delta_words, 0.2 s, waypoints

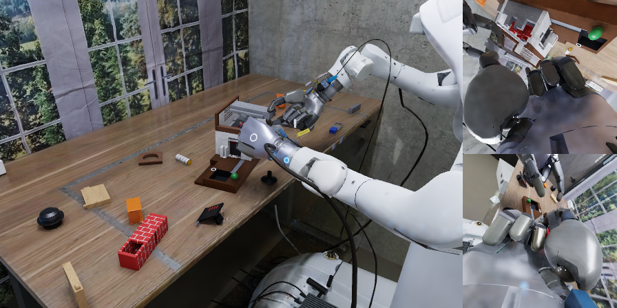R 108 388 951, -80 -7 -59, 4 -100 6, 18, tips -66 -146 227, -64 -174 227, -38 -144 129, -10 -143 128, 2 -156 117. L 76 395 896, 11 37 92, -99 0 12, 67, tips -74 125 224, -73 205 224, -30 148 125, -9 148 127, 6 160 114. Camera 550, 0 48 88, 100 0 0

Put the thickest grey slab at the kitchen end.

R left 22 down 36 near 2 tipaway 2 tipright 2 close 18 L right 1 tipaway 0 open 3t500501500i500499500
